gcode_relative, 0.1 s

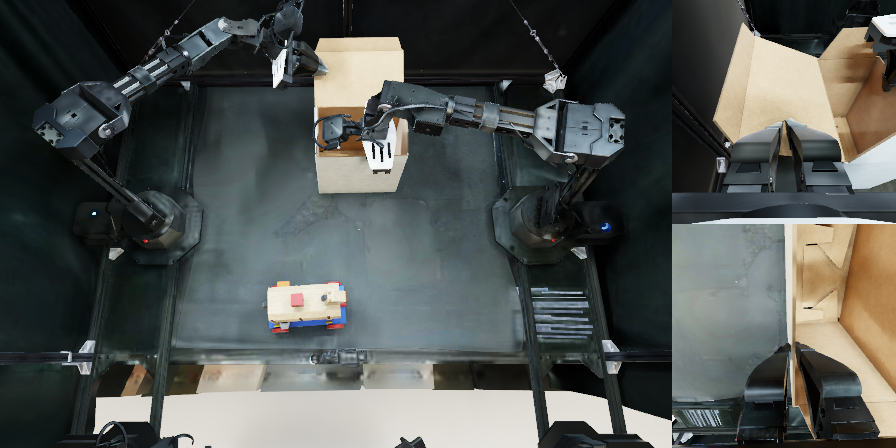R 95 -61 195, 0 2 -100, 100 2 0, 3. L 283 56 255, 0 -88 -48, -100 1 -2, 0. Camera -315 26 1022, 30 0 -95, 0 -100 0

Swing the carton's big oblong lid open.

T1 G91 G1 X0.0 Y0.0 Z0.0 A0.0 B0.0 C0.0 S0.0
T2 G91 G1 X1.2 Y0.1 Z-1.4
